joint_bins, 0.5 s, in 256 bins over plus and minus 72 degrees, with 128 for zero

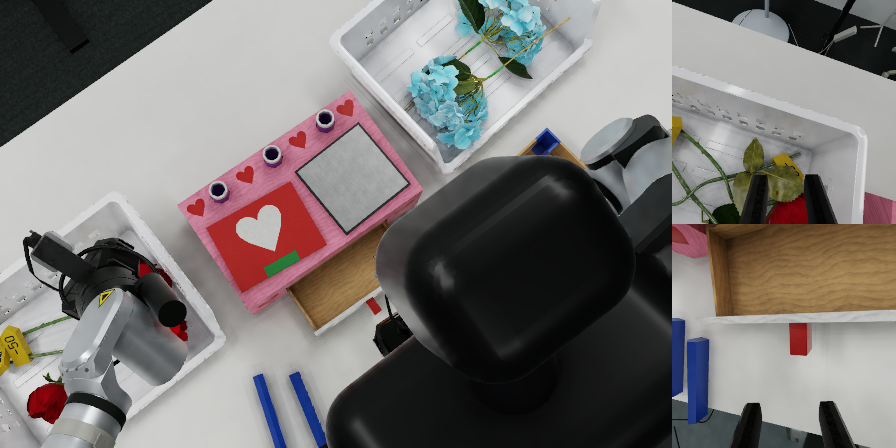R joints -37 -34 86 -117 -1 67 15, 111 2 78, 22 33 -92, -3 -94 -34, 42. L joints -52 70 -65 -104 15 52 -11, 446 305 182, 63 11 -77, 31 -94 12, 27. Camera 104 121 1354, 15 -11 -98, -60 -80 0

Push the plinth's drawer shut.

128 128 128 128 128 128 128 118 103 116 95 139 128 85 173 77
